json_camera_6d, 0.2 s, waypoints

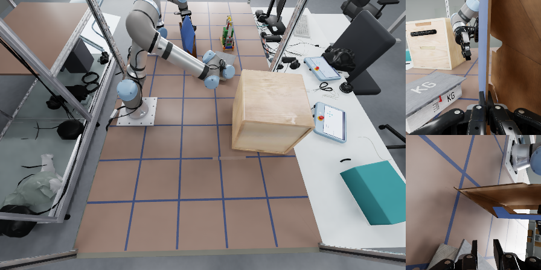R 27 -486 1238, -40 -41 82, -23 -83 -52, 23. L -98 -811 1388, 22 89 -40, -97 22 -6, 4. Camera 993, 2 -49 -87
{"right": {"position": [0.027, -0.486, 1.238], "rotation": [-0.888, 0.392, -0.240, -0.225, -0.826, -0.517], "gripper": 0.023}, "left": {"position": [-0.098, -0.811, 1.388], "rotation": [-0.028, -0.400, -0.916, -0.974, 0.217, -0.065], "gripper": 0.004}}

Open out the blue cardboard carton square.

{"right": {"position": [0.027, -0.485, 1.238], "rotation": [-0.890, 0.387, -0.239, -0.222, -0.828, -0.515], "gripper": 0.000}, "left": {"position": [-0.102, -0.805, 1.398], "rotation": [-0.200, -0.355, -0.913, -0.948, 0.305, 0.090], "gripper": 0.000}}
